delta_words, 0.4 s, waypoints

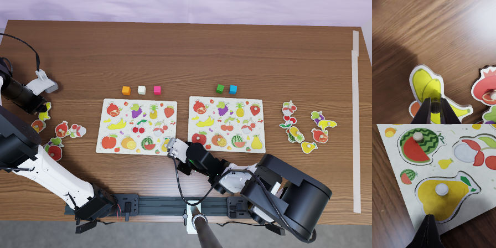R -37 776 125, -70 61 37, 46 -2 89, 0. L -513 734 276, 0 100 -3, 83 -2 -56, 11. Camera 795, 1 96 29, 100 -1 0

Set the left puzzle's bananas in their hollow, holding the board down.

R right 10 down 15 near 8 tipnear 3 tipright 3 L right 121 up 11 near 21 ccw 47 close 7
